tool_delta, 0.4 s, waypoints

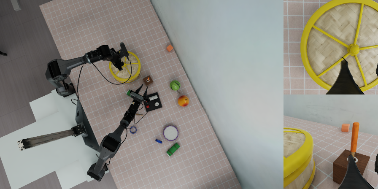R 20 1111 186, 45 9 89, 89 1 -46, 31. L -133 1024 338, 24 96 10, 39 0 -92, 42. Camera 1199, 0 99 12, 100 0 0

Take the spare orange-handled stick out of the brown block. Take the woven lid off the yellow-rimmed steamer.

R510497557501503500499 L501501560500501499500
